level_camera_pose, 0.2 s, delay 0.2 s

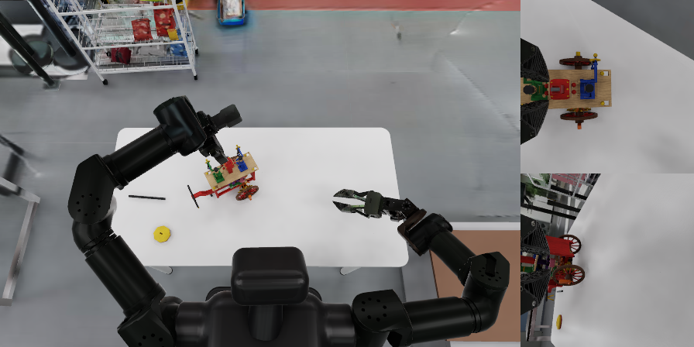R 260 1194 380, -81 49 30, -26 15 -95, 17. L -135 1033 481, 23 97 11, 44 0 -90, 22. Camera 1346, -1 93 37, 100 1 0
R565798345419549530474515405017 L466758370523597511544500410022

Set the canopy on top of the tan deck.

L464756370522597512544501410022
